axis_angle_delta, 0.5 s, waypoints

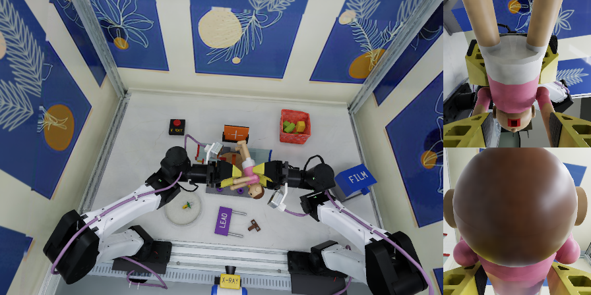R 206 -47 282, 2 99 10, -15 -10 98, 45. L 187 -2 287, 1 -100 -2, -14 -2 99, 44. Camera -119 40 946, 52 2 -85, 7 -100 2

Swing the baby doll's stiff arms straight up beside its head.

right gripper: 3.0
left position: -2.4 -0.3 -0.9; rotation: 0.65 0.72 0.25 0.7; gripper: 4.5
